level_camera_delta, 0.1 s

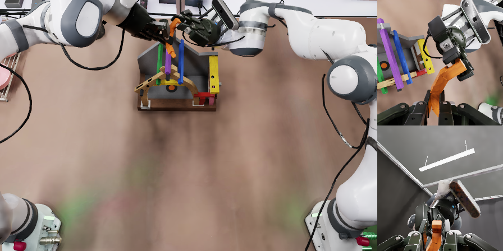R -20 659 661, -62 -67 -40, -46 -11 88, 27. L -55 688 622, 61 78 16, 78 -54 -32, 14. Camera 1147, 1 89 45, 100 -1 0

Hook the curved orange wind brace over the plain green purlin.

R501503504499501500499 L500498504500501501486
